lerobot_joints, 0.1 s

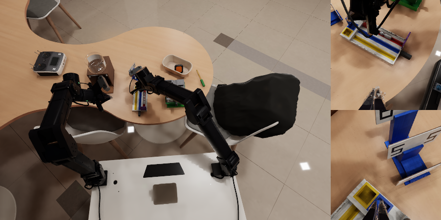R joints 41 141 118 -21 5 4, 501 105 53, 57 39 -72, 57 -82 0, 2. L joints 8 92 73 -55 43 68, 351 240 167, 30 -65 -70, -91 -42 0, 0. Camera -139 -7 927, 47 -2 -88, -7 -100 -1
{"right_j1.pos": 40.7, "right_j2.pos": 140.8, "right_j3.pos": 117.8, "right_j4.pos": -21.4, "right_j5.pos": 5.1, "right_j6.pos": 3.8, "right_grip.pos": 2, "left_j1.pos": 7.9, "left_j2.pos": 91.5, "left_j3.pos": 73.2, "left_j4.pos": -54.9, "left_j5.pos": 43.5, "left_j6.pos": 68.5, "left_grip.pos": 0}

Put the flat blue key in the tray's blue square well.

{"right_j1.pos": 40.6, "right_j2.pos": 140.9, "right_j3.pos": 117.2, "right_j4.pos": -20.8, "right_j5.pos": 5.1, "right_j6.pos": 3.8, "right_grip.pos": 0, "left_j1.pos": 7.9, "left_j2.pos": 91.5, "left_j3.pos": 73.2, "left_j4.pos": -54.9, "left_j5.pos": 43.5, "left_j6.pos": 68.5, "left_grip.pos": 0}
